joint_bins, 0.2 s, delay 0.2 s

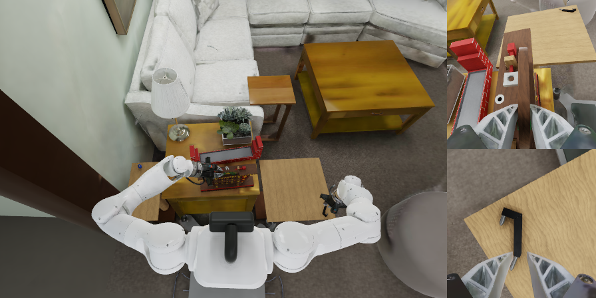R joints -23 -17 -25 -58 -65 -46 -1, 292 -580 50, 0 1 -100, 44 90 1, 23. L joints 39 -27 -20 -109 -33 20 -38, 410 32 243, 20 -70 -69, -98 -11 -18, 10. Camera -98 8 1389, 50 1 -87, 0 -100 -1

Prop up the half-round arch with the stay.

124 122 127 135 129 129 127 54 128 128 128 128 128 128 128 0
